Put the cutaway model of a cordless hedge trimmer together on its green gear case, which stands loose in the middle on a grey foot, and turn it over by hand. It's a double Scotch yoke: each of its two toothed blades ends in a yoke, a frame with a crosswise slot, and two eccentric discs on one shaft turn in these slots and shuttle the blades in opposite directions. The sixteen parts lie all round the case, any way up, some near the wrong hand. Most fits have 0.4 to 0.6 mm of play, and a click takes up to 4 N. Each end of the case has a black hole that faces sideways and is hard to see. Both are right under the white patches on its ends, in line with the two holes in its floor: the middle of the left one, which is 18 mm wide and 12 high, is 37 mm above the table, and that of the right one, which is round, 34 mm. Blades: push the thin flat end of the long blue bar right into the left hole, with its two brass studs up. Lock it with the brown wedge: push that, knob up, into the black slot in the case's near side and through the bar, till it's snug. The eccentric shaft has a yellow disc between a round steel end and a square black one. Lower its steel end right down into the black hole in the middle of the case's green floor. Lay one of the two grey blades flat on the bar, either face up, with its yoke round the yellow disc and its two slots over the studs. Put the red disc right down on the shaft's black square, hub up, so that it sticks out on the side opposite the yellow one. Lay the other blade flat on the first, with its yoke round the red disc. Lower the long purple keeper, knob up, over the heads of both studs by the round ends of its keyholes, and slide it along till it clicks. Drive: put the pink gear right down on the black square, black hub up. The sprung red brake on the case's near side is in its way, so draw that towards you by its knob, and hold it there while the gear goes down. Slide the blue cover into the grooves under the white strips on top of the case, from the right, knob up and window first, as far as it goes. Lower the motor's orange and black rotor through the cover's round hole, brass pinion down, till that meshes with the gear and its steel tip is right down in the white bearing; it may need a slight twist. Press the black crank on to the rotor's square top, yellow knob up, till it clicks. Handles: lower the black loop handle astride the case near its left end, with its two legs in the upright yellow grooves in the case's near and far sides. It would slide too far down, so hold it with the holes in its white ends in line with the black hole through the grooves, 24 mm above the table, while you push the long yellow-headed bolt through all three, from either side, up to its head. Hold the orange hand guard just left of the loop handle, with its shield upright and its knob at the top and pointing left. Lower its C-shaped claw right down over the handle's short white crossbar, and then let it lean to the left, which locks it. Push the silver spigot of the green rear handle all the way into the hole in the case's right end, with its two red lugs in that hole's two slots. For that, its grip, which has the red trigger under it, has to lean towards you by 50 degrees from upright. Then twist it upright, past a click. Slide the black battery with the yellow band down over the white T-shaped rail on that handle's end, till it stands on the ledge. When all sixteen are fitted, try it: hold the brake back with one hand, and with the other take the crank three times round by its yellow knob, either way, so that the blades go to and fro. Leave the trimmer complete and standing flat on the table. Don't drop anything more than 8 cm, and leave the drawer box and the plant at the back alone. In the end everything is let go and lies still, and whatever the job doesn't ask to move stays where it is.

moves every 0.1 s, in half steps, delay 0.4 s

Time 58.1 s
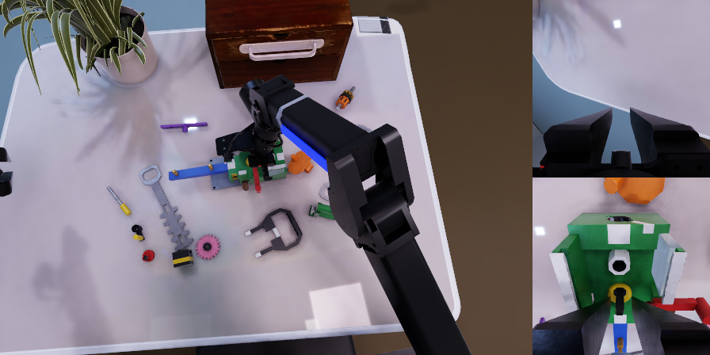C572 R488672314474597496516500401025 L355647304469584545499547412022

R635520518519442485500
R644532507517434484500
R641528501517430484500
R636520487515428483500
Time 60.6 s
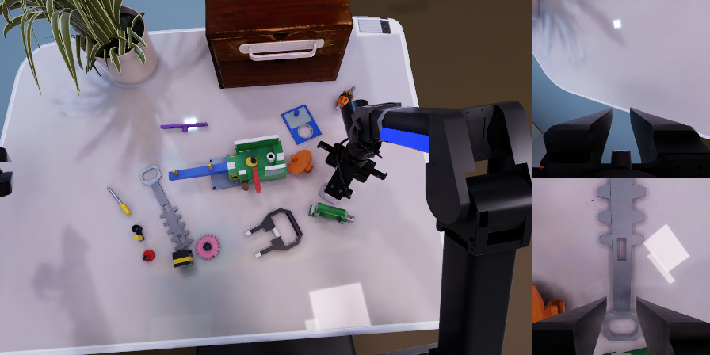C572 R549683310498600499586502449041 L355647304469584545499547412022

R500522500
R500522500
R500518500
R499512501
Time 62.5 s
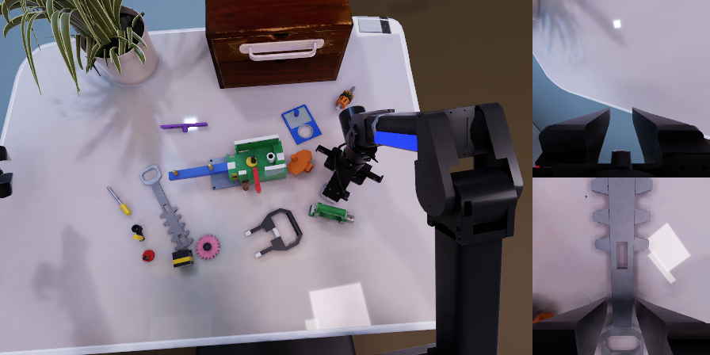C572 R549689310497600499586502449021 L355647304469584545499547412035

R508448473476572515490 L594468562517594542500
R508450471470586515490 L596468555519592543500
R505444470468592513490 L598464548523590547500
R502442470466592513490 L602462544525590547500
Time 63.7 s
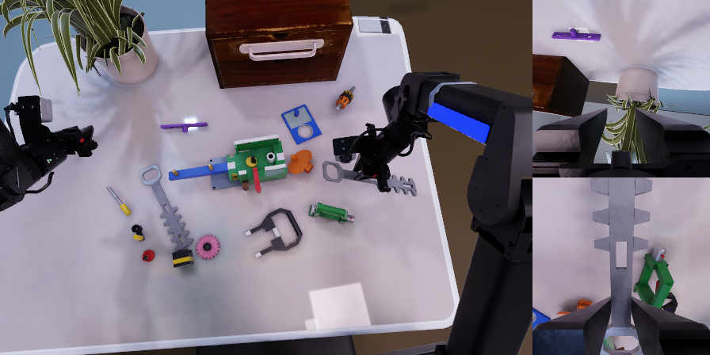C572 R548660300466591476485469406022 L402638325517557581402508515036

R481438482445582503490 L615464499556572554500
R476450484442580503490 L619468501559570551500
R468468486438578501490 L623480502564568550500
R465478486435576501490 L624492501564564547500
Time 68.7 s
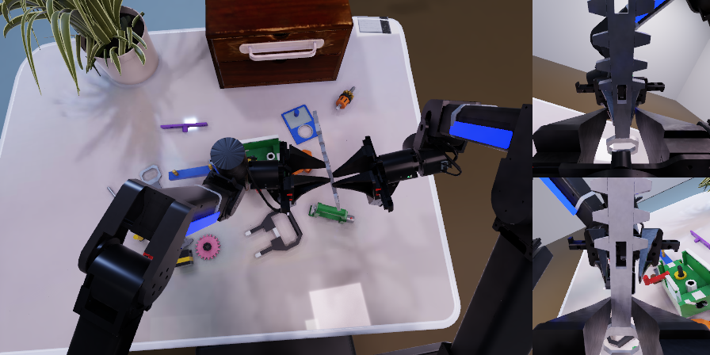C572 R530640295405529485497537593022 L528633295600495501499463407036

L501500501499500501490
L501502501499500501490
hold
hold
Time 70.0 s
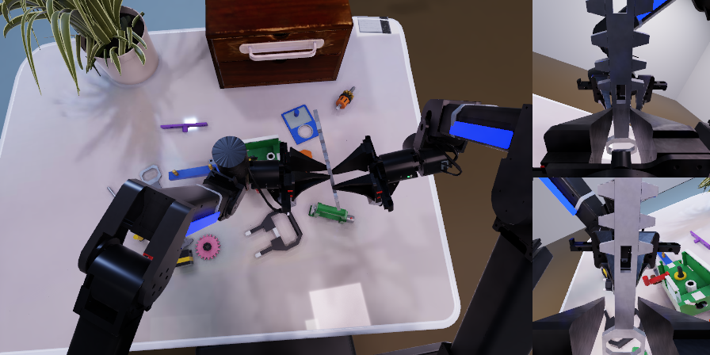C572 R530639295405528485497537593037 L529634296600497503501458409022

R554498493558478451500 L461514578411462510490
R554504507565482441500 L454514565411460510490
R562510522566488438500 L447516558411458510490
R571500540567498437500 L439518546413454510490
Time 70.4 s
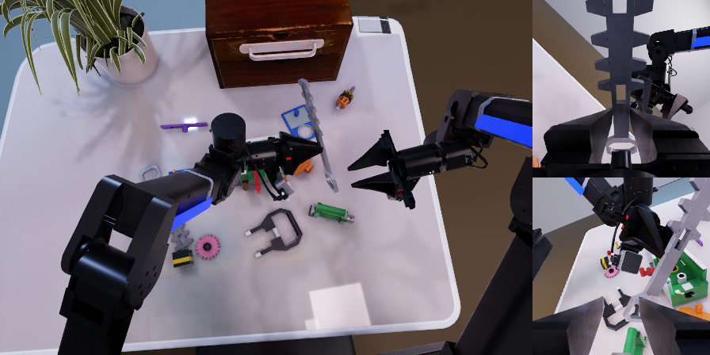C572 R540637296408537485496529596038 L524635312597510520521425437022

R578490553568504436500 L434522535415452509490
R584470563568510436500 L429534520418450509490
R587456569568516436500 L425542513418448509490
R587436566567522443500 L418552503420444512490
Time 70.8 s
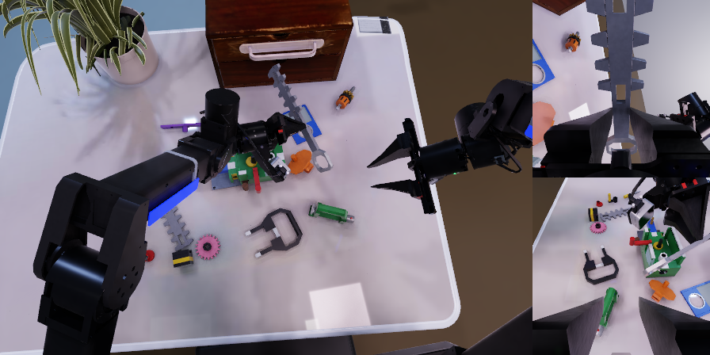C572 R550633297430572500489489599038 L514640325586537535539408500022

R584424563565524447500 L417556493423442512490
R557448546544516465500 L412562476423440515490
R532476531523508481500 L409560468423438515490
R515496516510504493500 L405548458427436519490
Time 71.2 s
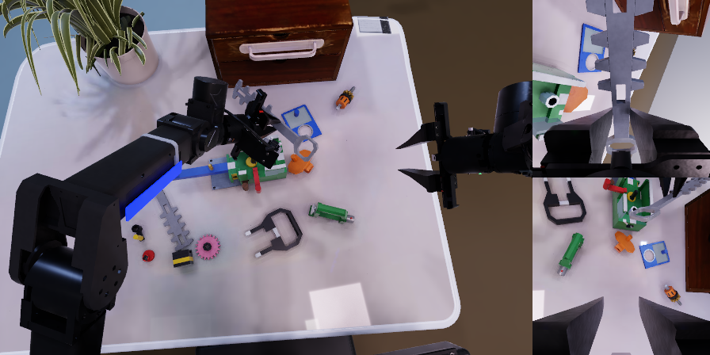C572 R563624305461585536486456589038 L500647329569562537537425555022

R512496513507502496500 L404540448430434522490
R512492516507502496500 L410530442437438521490
R512492516509502495500 L420522441444442520490
R510492513506502495500 L450534459463462513490
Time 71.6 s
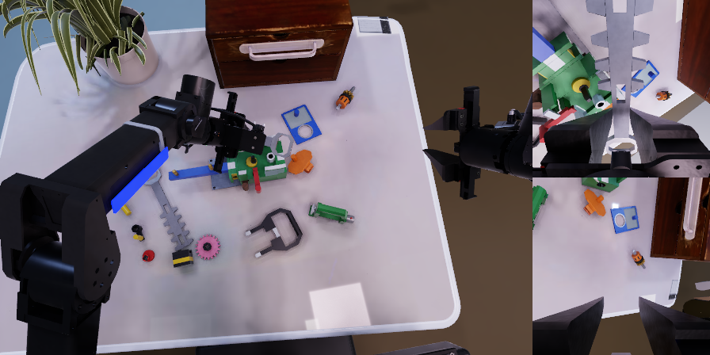C572 R569618309475582551485444582038 L482657324546585526515464592022

R507496507 L478546480481480507490
R503498503 L499534493493492498490
L507512502
L510500505
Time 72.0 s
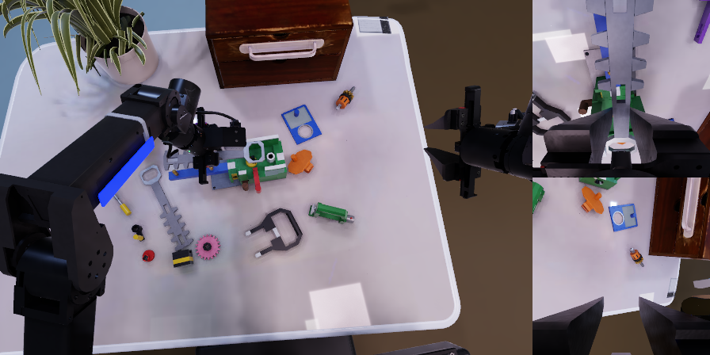C572 R570617310476581553485443580038 L466663315526596507485496599022

L510500505
L508498503
L508500503
L508500503
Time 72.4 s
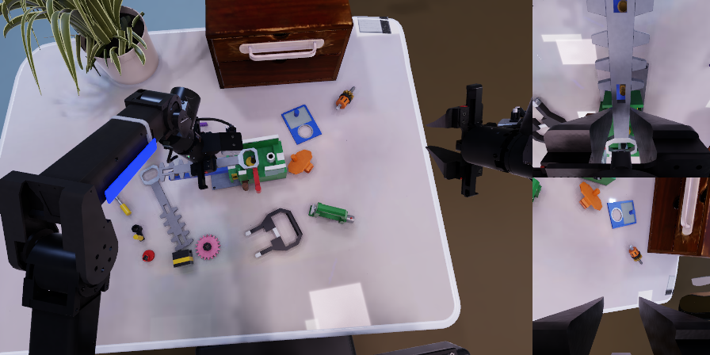C572 R571617311477581554484442580038 L465667313524597505482500598022

L507500502
L506498500
L503496500
hold
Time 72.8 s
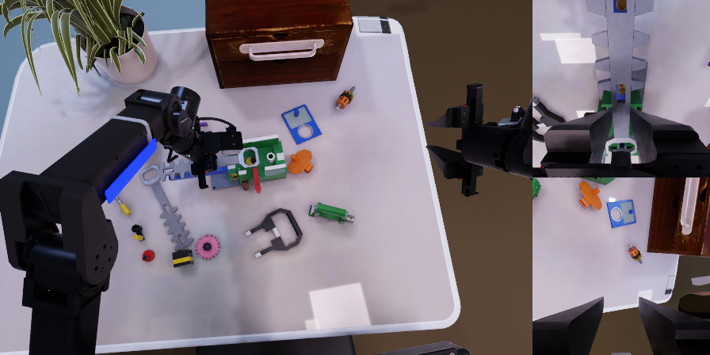C572 R571617311477581554484442580038 L466667314525597505482499598022

hold
hold
L500502503501500501490
L501504504503498503490
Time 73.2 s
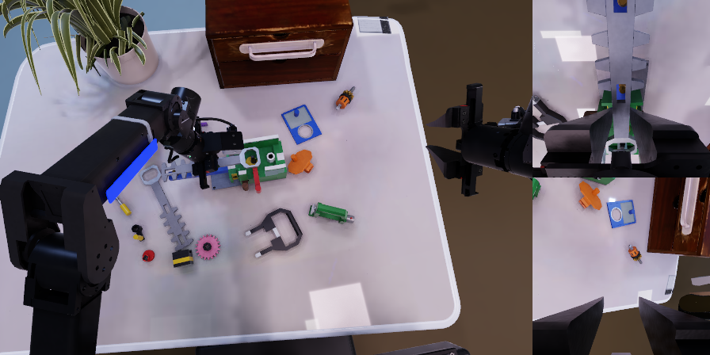C572 R571617311477581554484442580038 L466667314526596505482500598022

L500508503
L499512501
L494512500
L494516500
L494520497
L494522497498502504490
L496522498
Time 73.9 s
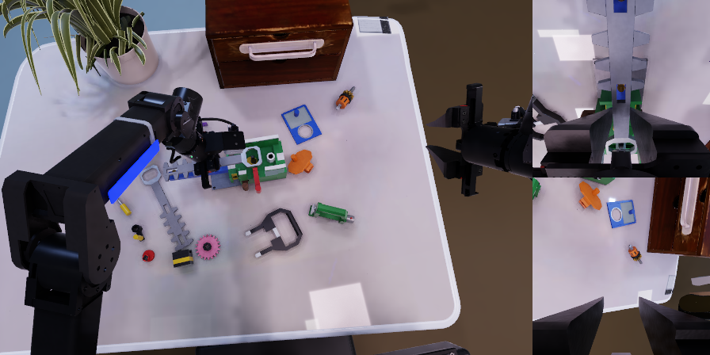C572 R571617311477581554484442580038 L467668315526596507481498598022

L496522498
L496518498
L496516498
L496514498
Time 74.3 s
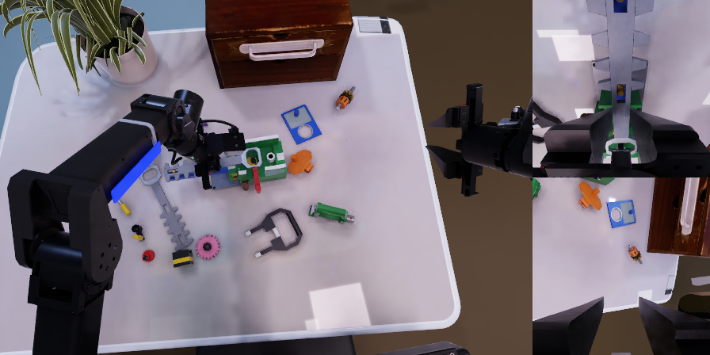C572 R571617311477581554484442580038 L467671314526596506482499598022

L493512498
L490510498
L489510497
L486510497
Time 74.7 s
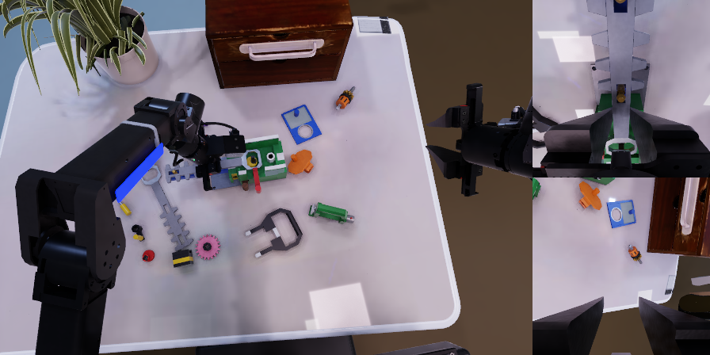C572 R571617311477581554484442580038 L467673314525597506482498598022

L486508497
L490508498
L496510498
L499510499
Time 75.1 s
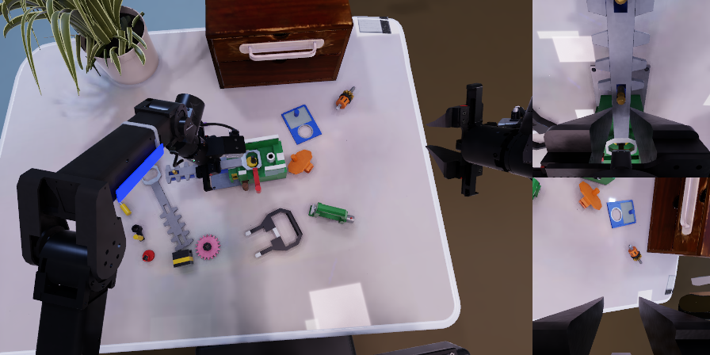C572 R571617311477581554484442580038 L466673314525597506481498598022

L501512499
L499514496
L496516493498500504490
L496514493
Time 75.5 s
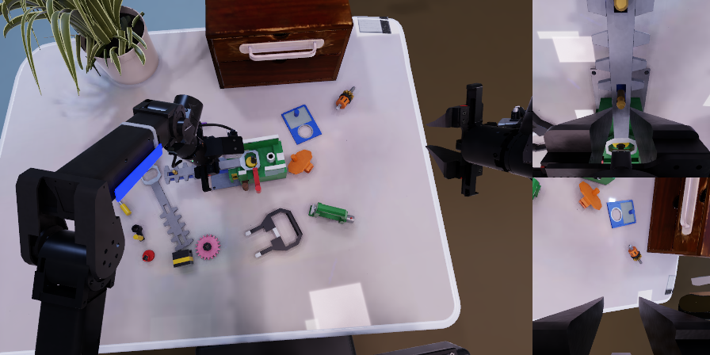C572 R571617311477581554484442580038 L466674314525597506481499598022

L495510494
L496510493
L496510493
L495510494
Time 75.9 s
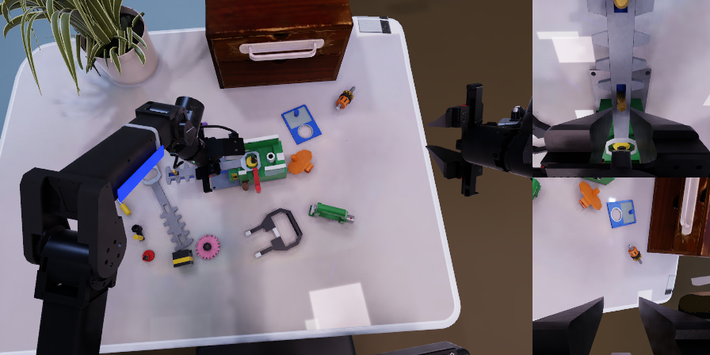C572 R571617311477581554484442580038 L466675314525597506482498598022

L495508494
L496508496
L496508496
L496508496
L497506497
L497506497
L499504499499500501518
L500500500500500500518
R535508517501508499500 L497476497501500499513
R567514533501514499500 L496446504
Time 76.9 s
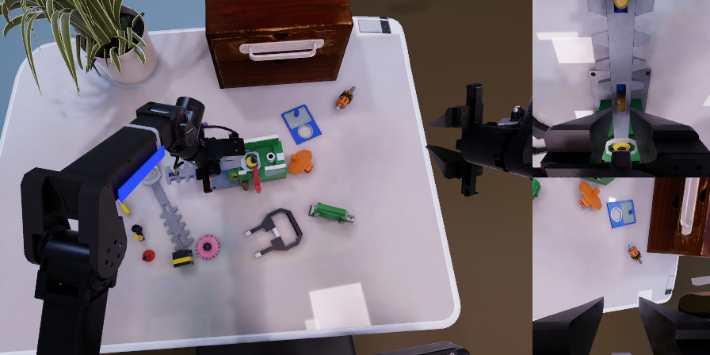C572 R571617311477581554484442580038 L466675314525597507482498598022

R596524541500520497500 L470428495508512503500
R602526541500522497500 L446428477512524510500
R601526534501520499500 L417450447518538522500
R597526527503518497500 L406468429522550526500
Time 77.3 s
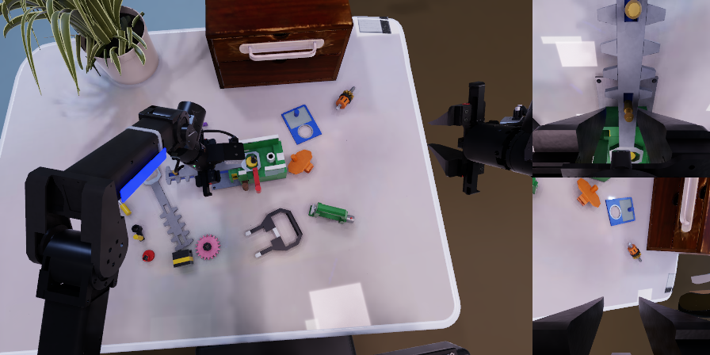C572 R577618314480581555488442581038 L465675312522597505482499598038

R558516514501510499500 L406488415520556530500
R520508506 L409498410519556532500
L417512403516554532500
L422522403513552532500
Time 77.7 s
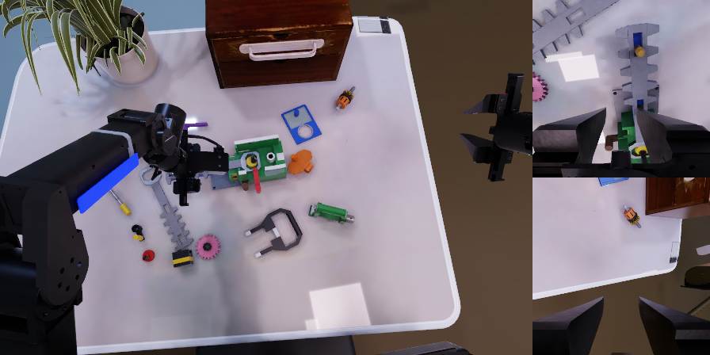C572 R596623320490581557499442582038 L451668300511599507501493600038

L429524399510550531500
L434520395509550530500
L443526416506542524500
L451536439505534520500
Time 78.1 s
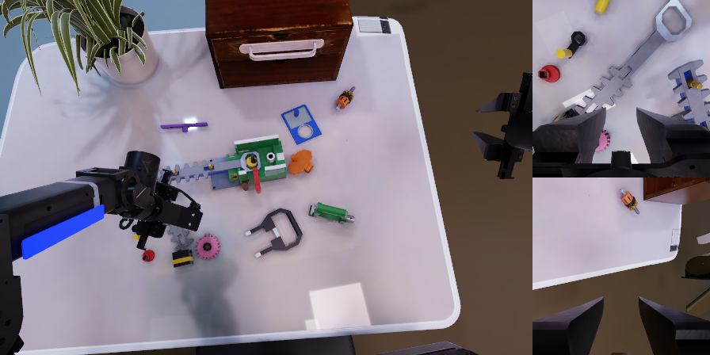C572 R599624321491581558500442581038 L436671280496599510530492595038

L474522481507520510500
L491502503507510504500
L502492517507506499500
L502492511
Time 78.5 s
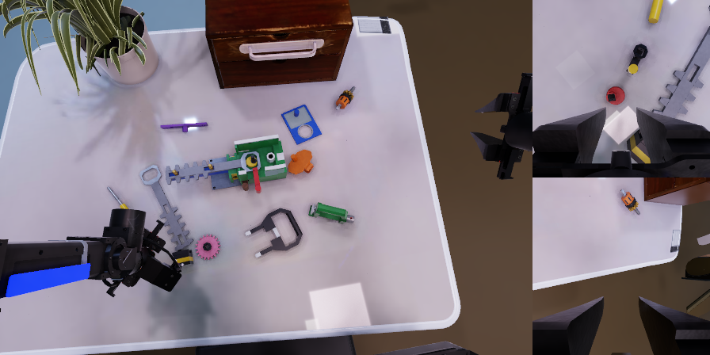C572 R599624321491581558499442582038 L424678258481597512555500584038

L503492506
L503494506
L503494506
L501496504
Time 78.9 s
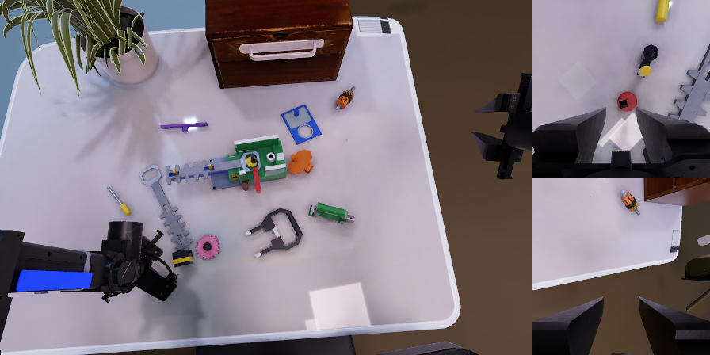C572 R599624321491581558499442581038 L422680256478596516560501580038

hold
hold
hold
hold
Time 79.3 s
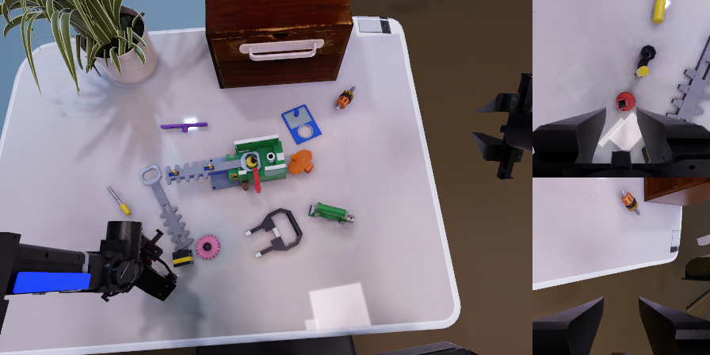C572 R599624321491581558499442581038 L422680256479596517561499580038

L499512501
L497520503
L497524503
L497516503
L497514503
L497514503
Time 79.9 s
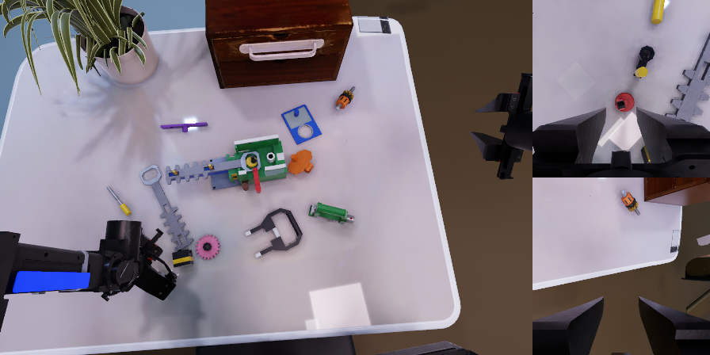C572 R599624321491581558499442581038 L422681257480597516561499579038

L497516503
L497516506
L496514504
L499508501
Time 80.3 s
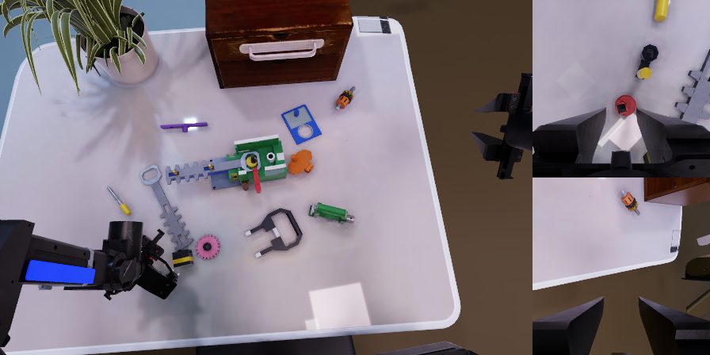C572 R599624321491581558499442581038 L421684257480597516561499579038

L500504500
hold
hold
hold
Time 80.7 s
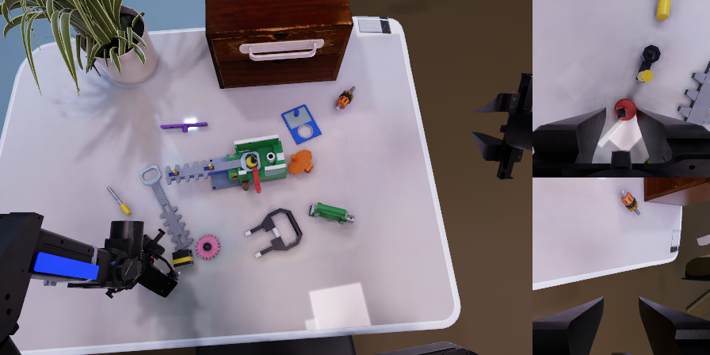C572 R599624321491581558499442581038 L421686258480596517561499580038

hold
hold
hold
L500502500500498500469
L500500500500498500469
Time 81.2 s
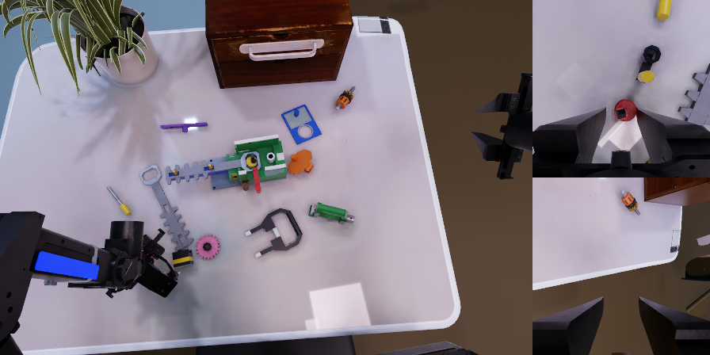C572 R599624321491581558499442581038 L421686258480596517561499579038

L500500500500498500481
L500500500500500500492
L500500500500500500492
L499500499500500500492
L500478500
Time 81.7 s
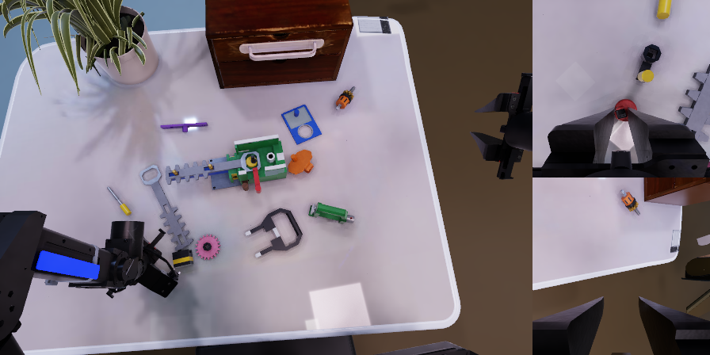C572 R599624321491581558499442581038 L421687258480596517561499579017

L500456500
L514450541500508500490
L529458577497516500490
L552460610497524500490
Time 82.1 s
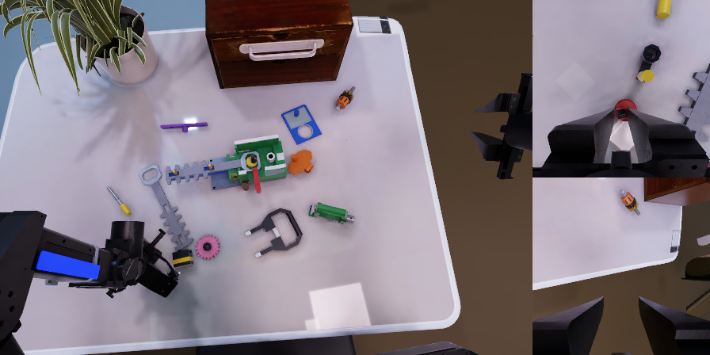C572 R599624321491581558499442581038 L421686257480596517561499579017

L566460619496528501490
L576454613494528500490
L579450604493528501490
L588444593494530503490
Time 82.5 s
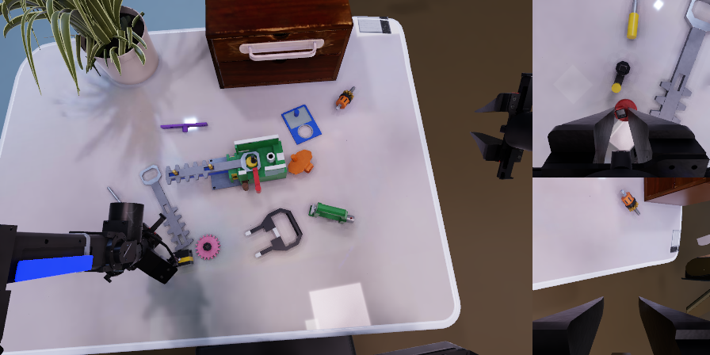C572 R599624321491581558499442581038 L426676272481596520566497575017

L596444588494532503490
L607456581494534503490
L615470576494536503490
L627484562494536503490
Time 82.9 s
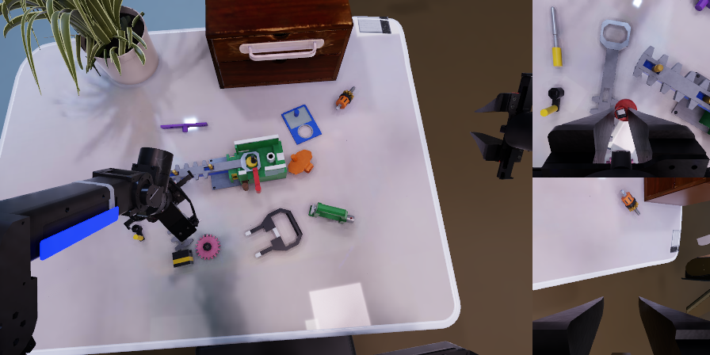C572 R599624321491581558499442581038 L442666296486596524579496561017

L634492552496538504490
L628498534496536504490
L620500519496534504490
L573522505496522504490
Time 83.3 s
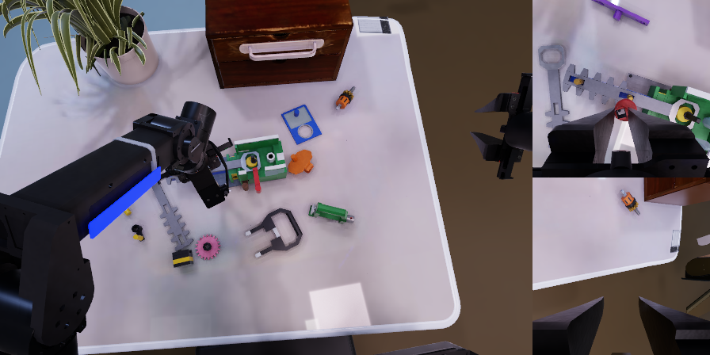C572 R599624321491581558499442581038 L464659313491596526590496543017

L533542500498512504490
L500538500
L496518504
L497502506
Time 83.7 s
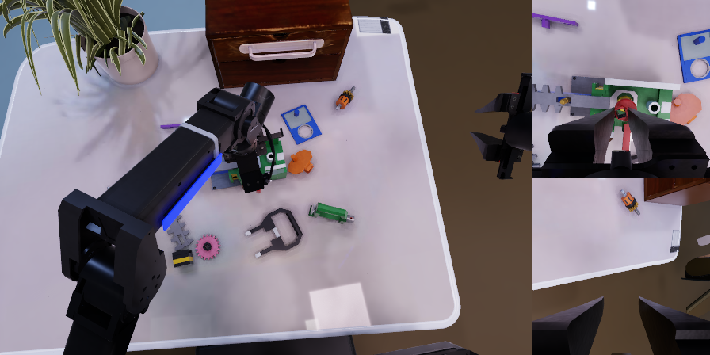C572 R599624321491581558499442581038 L487658318497596527597496524017

L496502504
L497500503
L496500504
L497500503
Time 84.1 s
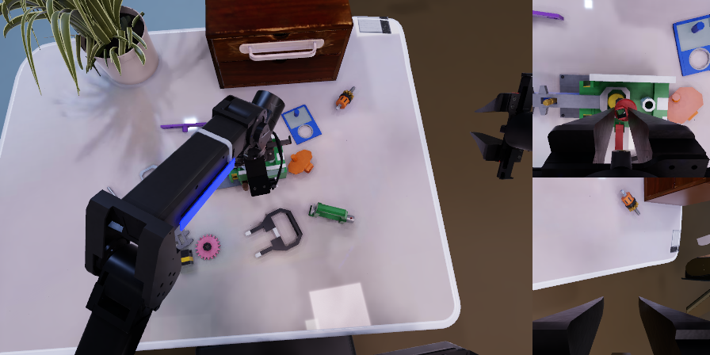C572 R599624321491581558499442581038 L489663318496596526598498521017

hold
hold
hold
hold
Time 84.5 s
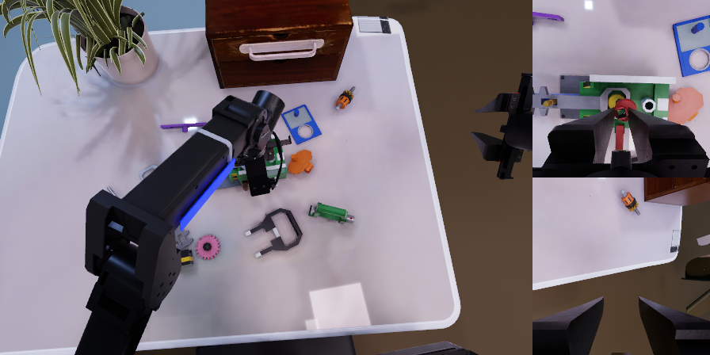C572 R599624321491581558499442581038 L489663318496596526598498521017

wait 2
L500504500
L500506500499498501490
L500508500
L499508496
L499508496
L500508497
L500510497
L500510497
